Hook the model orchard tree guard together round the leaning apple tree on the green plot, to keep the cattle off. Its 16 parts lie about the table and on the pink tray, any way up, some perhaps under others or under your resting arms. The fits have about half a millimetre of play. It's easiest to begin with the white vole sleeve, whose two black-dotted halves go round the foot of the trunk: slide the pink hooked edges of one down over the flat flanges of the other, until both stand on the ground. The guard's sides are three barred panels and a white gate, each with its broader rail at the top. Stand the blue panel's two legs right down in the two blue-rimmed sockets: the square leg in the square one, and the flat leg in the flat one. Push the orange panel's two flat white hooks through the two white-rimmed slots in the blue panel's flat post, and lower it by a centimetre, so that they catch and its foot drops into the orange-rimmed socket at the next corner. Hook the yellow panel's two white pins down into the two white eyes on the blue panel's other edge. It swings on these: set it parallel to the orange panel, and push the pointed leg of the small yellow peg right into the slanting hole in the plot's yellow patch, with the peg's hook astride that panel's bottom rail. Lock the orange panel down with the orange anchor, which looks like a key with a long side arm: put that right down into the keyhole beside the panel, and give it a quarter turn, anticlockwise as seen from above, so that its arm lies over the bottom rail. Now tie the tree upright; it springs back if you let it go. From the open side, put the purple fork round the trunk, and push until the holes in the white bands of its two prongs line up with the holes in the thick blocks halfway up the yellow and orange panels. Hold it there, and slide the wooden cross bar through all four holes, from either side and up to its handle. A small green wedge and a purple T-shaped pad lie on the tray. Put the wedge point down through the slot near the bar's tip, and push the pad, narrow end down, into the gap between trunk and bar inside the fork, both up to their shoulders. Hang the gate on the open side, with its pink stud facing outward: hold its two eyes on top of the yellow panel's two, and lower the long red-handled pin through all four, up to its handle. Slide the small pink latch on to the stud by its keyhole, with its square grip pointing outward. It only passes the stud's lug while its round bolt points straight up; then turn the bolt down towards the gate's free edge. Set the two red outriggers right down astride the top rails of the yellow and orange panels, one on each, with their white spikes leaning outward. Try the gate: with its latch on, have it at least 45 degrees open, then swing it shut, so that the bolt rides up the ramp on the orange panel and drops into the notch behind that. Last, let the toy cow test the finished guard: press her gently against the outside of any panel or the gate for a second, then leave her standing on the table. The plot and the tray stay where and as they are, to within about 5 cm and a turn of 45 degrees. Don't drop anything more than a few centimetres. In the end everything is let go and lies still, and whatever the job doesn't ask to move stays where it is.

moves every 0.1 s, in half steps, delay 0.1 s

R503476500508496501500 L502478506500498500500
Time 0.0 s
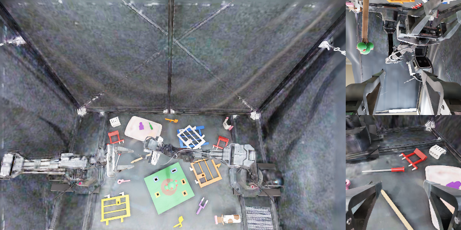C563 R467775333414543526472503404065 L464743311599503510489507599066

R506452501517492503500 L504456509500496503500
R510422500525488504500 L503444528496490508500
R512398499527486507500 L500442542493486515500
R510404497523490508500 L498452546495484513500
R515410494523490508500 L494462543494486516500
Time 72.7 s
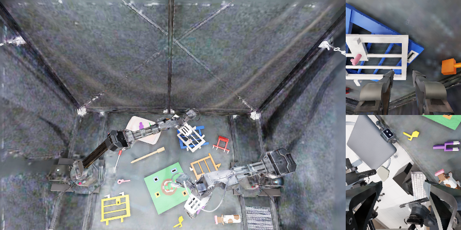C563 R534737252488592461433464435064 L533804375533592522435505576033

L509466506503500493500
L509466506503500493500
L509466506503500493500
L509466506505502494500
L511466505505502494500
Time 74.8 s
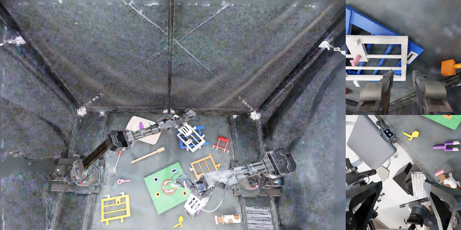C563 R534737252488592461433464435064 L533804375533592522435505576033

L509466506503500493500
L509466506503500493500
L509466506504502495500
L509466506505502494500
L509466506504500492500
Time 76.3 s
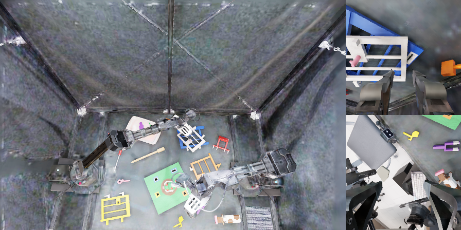C563 R534737252488592461433464435064 L532805375532592522435505576033

L510464507504500492500
L513460511504500492500
L515458514505500489500
L517458513505500489500
L519456516506502488500
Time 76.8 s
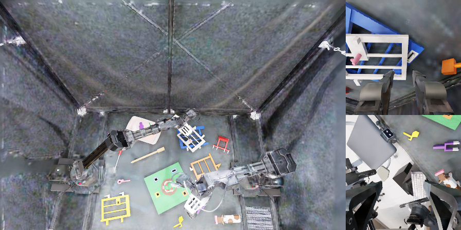C563 R534737252488592461433464435064 L533804375534592522435506575033

L518456519506500488500
L517460517507502490500
L516468516506500491500
L517474513505502494500
L515474511505502494500
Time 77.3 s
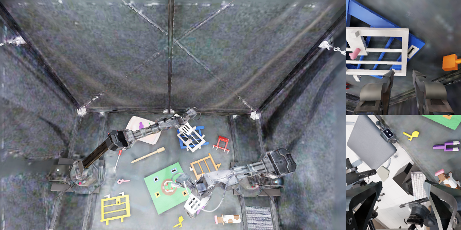C563 R534737252488592461433464435064 L535804376536590523435507575033

L514474512505502494500
L515478514505502494500
L515474514505502494500
L514474512505502494500
L514474512505500494500
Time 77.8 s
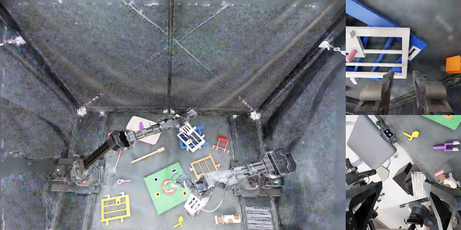C563 R534737252488592461433464435064 L536806377536590523435506575033

L514474512505500494500
L515474511504502492500
L513470511504502492500
L513466511504500492500
L511466509505500494500
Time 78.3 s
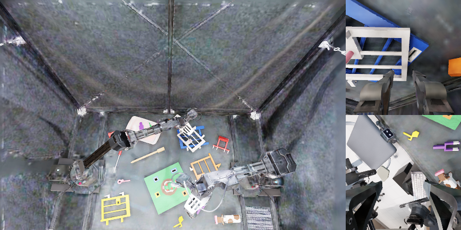C563 R534737252488592461433464435064 L536808377536590523435506575032

L511462509505502494500
L511464509505502494500
L511462509504500492500
L510464507503500493500
L510464507504502492500
L509464509505500494500
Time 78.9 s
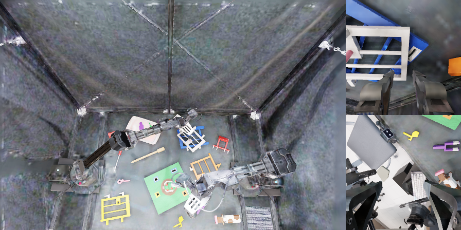C563 R534737252488592461433464435064 L537808378536590523435506575032

L509464509505500494500
L507464507504502495500
L507464507504502495500
L509464506503500493500
L512464506504502492500
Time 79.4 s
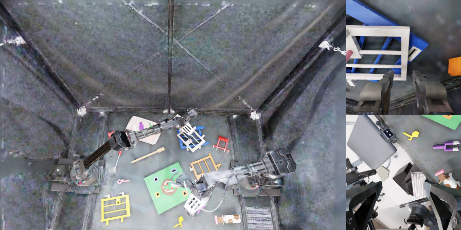C563 R534737252488592461433464435064 L537808378536590524435506575032

L509464509505500494500
L509464509505500494500
L509464509504502495500
L509464506504502495500
L509464509504500495500
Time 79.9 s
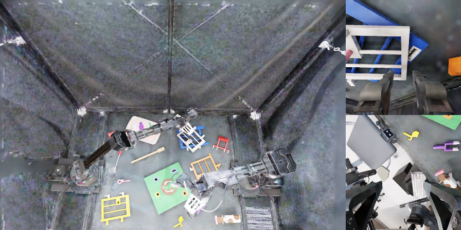C563 R534737252488592461433464435064 L537808378536590524435506576032

L509464509504500492500
L509464509504502492500
L509466509505502494500
L506466508504500495500
L506466505504502495500
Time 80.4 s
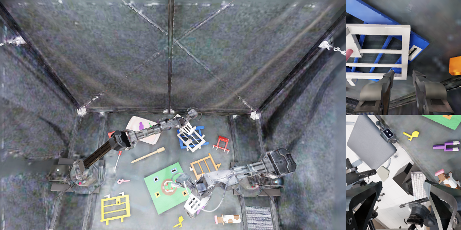C563 R534737252488592461433464435064 L537808378536590524435507576032

L507464507504502495500
L507466507504502495468
L507464507505500494468
L507464507505500494482
L507464507505502494491
L507466507504500495491
